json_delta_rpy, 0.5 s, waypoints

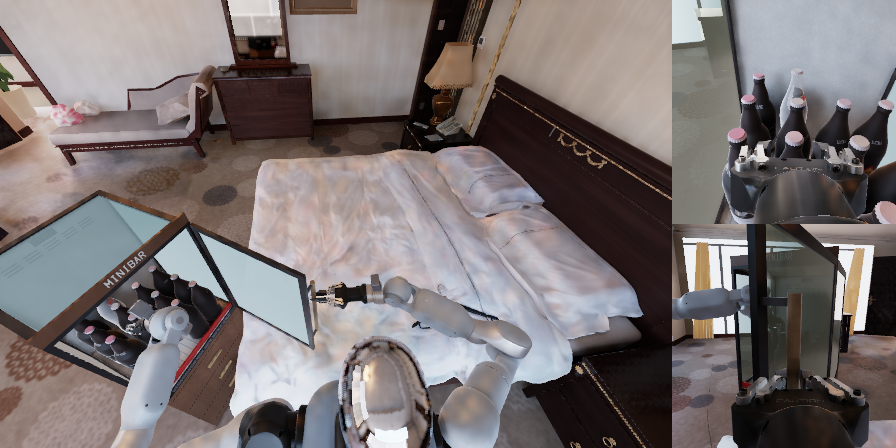R 388 152 419, -2 99 -14, 100 2 0, 17. L 333 796 343, 28 79 -54, 95 -32 2, 55. Camera -68 73 1261, 70 0 -72, 1 -100 1

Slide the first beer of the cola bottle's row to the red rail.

{"right": {"position": {"x": 3.9, "y": -2.3, "z": 1.0}, "rotation": {"roll": 0.0, "pitch": -0.2, "yaw": -0.5}, "grip": 0.00}, "left": {"position": {"x": 1.0, "y": -5.7, "z": -4.0}, "rotation": {"roll": -0.2, "pitch": 0.9, "yaw": -0.9}}}
